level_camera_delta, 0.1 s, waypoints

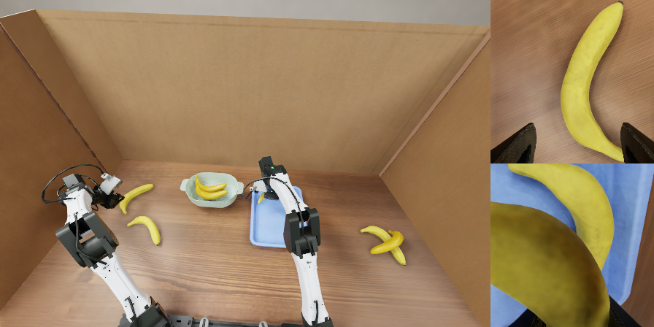R 156 805 567, 22 93 30, 19 -34 92, 33. L -585 794 539, 11 77 63, 90 20 -40, 58. Camera 901, 1 72 69, 100 -2 0

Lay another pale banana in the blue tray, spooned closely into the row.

R504511500499500496467 L489529500495496500499
